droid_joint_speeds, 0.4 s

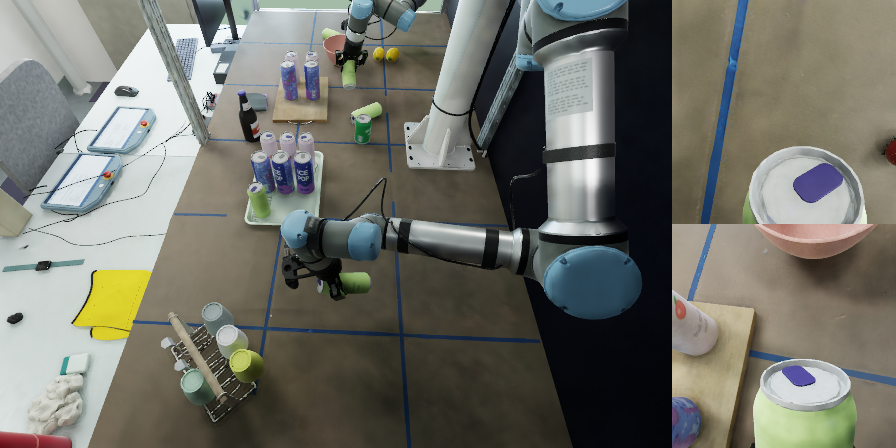R joints 30 -75 124 -109 96 146, 376 -319 144, 14 -24 -96, -98 -18 -10, 58. L joints -72 -83 -100 -86 -141 -25, 386 711 139, -26 -6 -96, 23 -97 0, 58. Camera 379 1110 1009, 2 -57 -82, -100 -3 -1

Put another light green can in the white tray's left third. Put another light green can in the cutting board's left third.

[-0.40, 0.19, -0.25, -0.13, -1.24, -0.54, 0.79, 0.41, 0.07, -0.15, -1.03, 0.74, -0.51, 0.80]
